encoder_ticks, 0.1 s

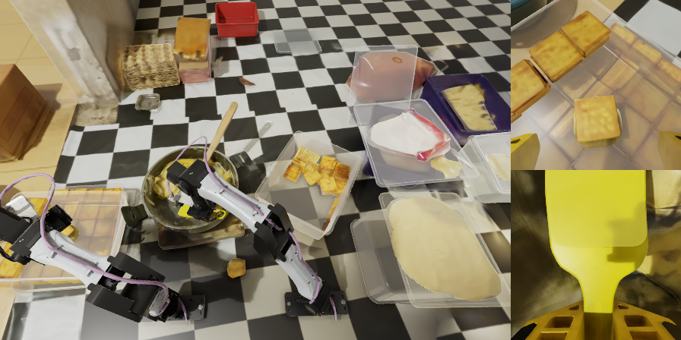R joints 53 129 131 -90 0 -16, 262 120 150, 2 2 -100, 94 -35 1, 14. L joints 66 80 72 -37 14 14, 198 568 240, 51 52 -68, 72 -70 0, 76. Camera -108 -17 967, 55 -3 -83, -3 -100 1
2656,3521,3537,1026,2051,1864,14,2795,2958,2870,1623,2212,2204,76

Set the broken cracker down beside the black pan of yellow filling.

2656,3526,3536,1026,2051,1864,12,2795,2958,2870,1623,2212,2204,77
